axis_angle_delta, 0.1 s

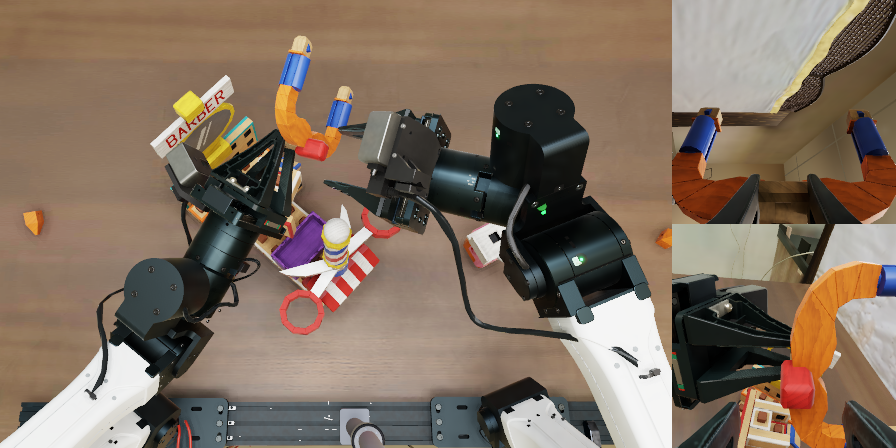R 257 -16 384, 34 89 -30, 93 -28 24, 52. L 283 50 357, 81 -51 30, -12 35 93, 24. Camera 32 -2 896, 29 -1 -96, 0 -100 1

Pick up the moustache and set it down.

right position: 1.0 1.2 -0.7; rotation: 0.21 -0.07 -0.98 0.9; gripper: 5.2
left rotation: 0.74 0.65 0.17 0.1; gripper: 0.8
